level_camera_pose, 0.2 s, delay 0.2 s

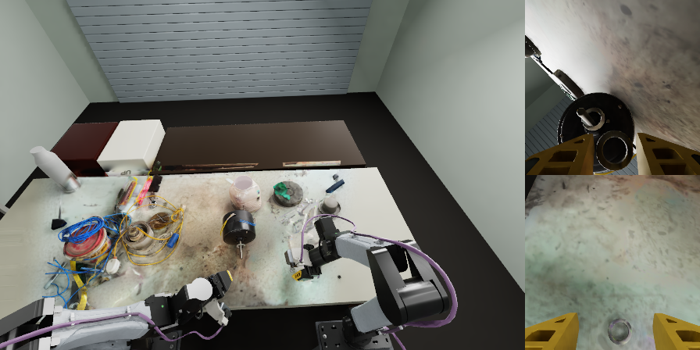R 95 812 293, -71 70 -7, -18 -9 98, 44. L -133 780 254, 48 57 67, -75 66 -4, 23. Camera 847, -1 75 67, 100 1 0
R524703323429570493482491598044 L467695313548557567425566496023

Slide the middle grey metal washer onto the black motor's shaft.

L479696321542556571423564496020
